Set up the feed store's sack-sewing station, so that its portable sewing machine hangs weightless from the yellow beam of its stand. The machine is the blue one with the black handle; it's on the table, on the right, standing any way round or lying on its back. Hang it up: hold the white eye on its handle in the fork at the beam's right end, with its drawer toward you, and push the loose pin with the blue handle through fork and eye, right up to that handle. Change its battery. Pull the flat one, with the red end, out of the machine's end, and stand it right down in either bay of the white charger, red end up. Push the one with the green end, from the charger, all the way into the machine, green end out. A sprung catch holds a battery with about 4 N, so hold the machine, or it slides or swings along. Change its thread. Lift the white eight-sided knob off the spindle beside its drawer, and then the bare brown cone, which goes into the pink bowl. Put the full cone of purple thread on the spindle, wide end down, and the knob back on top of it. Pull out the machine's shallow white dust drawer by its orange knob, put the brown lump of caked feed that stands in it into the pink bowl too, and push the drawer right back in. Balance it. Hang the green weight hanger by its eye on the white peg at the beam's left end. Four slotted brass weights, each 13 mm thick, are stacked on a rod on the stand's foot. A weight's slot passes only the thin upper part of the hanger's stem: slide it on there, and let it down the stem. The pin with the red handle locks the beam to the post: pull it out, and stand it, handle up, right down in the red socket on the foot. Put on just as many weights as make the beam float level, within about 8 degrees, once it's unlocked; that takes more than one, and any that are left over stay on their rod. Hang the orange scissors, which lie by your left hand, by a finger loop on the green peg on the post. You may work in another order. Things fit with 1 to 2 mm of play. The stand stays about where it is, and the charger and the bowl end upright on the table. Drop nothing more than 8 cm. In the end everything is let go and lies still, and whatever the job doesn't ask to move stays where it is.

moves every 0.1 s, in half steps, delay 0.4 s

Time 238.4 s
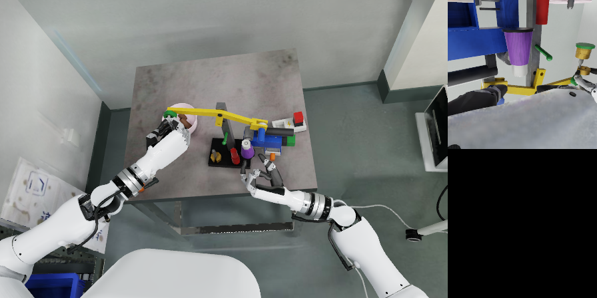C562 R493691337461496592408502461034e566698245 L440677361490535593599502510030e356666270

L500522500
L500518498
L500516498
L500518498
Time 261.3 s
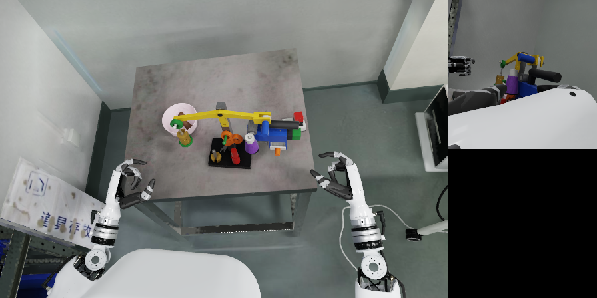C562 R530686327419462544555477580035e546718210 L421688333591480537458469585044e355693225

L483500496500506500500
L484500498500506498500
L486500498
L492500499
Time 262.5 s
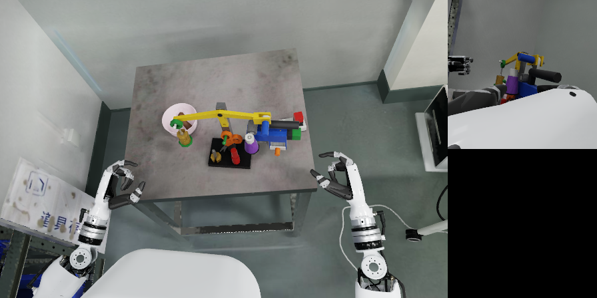C562 R530686327419462544555477580035e546718210 L415687332593479531464470588044e351688224

hold
hold
hold
hold
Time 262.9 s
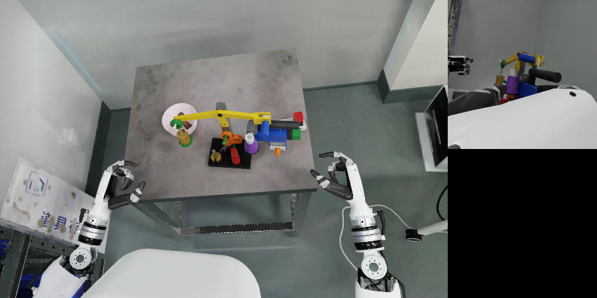C562 R530686327419462544555477580035e546718210 L415687331593479531464470588044e351688224

hold
hold
hold
hold
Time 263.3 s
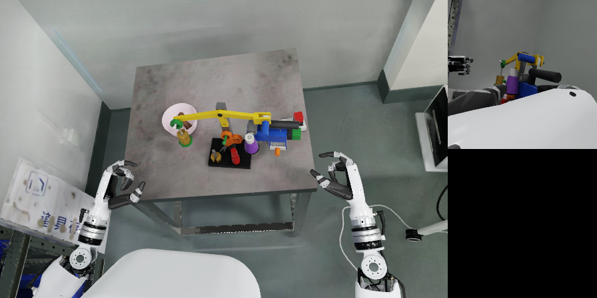C562 R530686327419462544555477580035e546718210 L415687331593479531464470588044e351688224

done
